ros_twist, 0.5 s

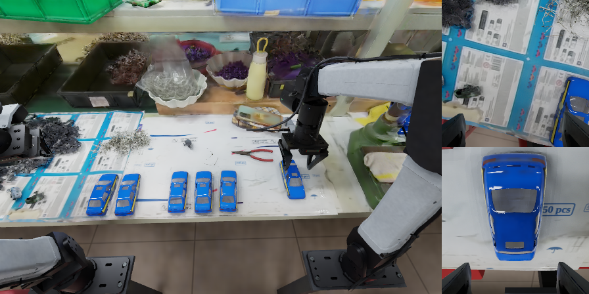R 244 -226 73, -26 0 -97, 1 -100 -1, 65. L 227 446 159, 33 8 -94, 26 -97 0, 73. Camera -79 0 549, 64 -2 -77, -3 -100 0

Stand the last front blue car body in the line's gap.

right_twist: {linear: {x: 0.005, y: -0.002, z: -0.068}, angular: {x: 0.00, y: 0.00, z: -0.01}}
right_gripper: {position: 0.066}
left_twist: {linear: {x: 0.000, y: 0.000, z: 0.000}, angular: {x: 0.00, y: 0.00, z: 0.00}}
left_gripper: {position: 0.074}
